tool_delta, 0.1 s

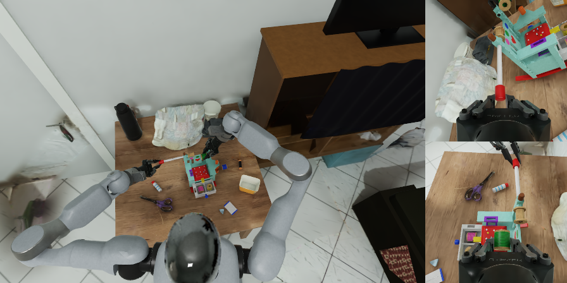R -25 1149 603, -47 88 -13, -26 0 96, 30. L -263 1182 581, 45 61 64, 21 63 -75, 19. Camera 1403, 1 86 52, 100 -2 0

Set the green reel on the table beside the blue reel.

R470486502497500503470 L500500500500500500481
